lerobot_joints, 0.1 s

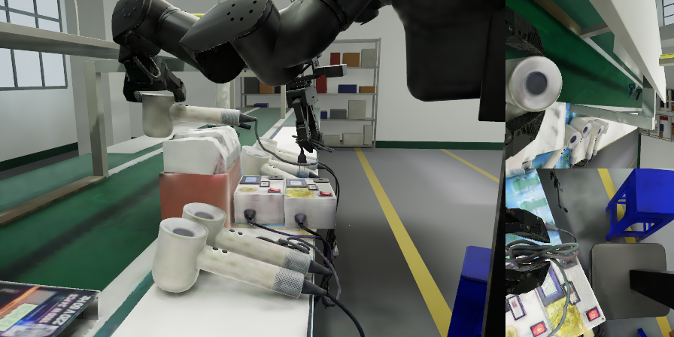R joints -89 -42 115 -113 13 -17 72, 290 -138 159, -18 -10 -98, 0 99 -10, 32. L joints -36 31 -23 -91 16 40 -50, 606 96 283, 43 -75 -50, -87 -50 0, 79. Camera -109 919 339, 47 -86 -21, -88 -48 -1
{"right_j1.pos": -89.4, "right_j2.pos": -42.1, "right_j3.pos": 115.3, "right_j4.pos": -113.0, "right_j5.pos": 12.8, "right_j6.pos": -16.7, "right_j7.pos": 72.1, "right_grip.pos": 34, "left_j1.pos": -36.3, "left_j2.pos": 30.8, "left_j3.pos": -23.4, "left_j4.pos": -90.7, "left_j5.pos": 15.7, "left_j6.pos": 39.9, "left_j7.pos": -50.3, "left_grip.pos": 83}

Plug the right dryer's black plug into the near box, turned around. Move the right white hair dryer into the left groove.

{"right_j1.pos": -86.1, "right_j2.pos": -48.5, "right_j3.pos": 113.8, "right_j4.pos": -123.5, "right_j5.pos": 8.0, "right_j6.pos": 7.2, "right_j7.pos": 71.8, "right_grip.pos": 0, "left_j1.pos": -32.6, "left_j2.pos": 33.7, "left_j3.pos": -21.1, "left_j4.pos": -91.0, "left_j5.pos": 16.9, "left_j6.pos": 36.4, "left_j7.pos": -51.7, "left_grip.pos": 40}
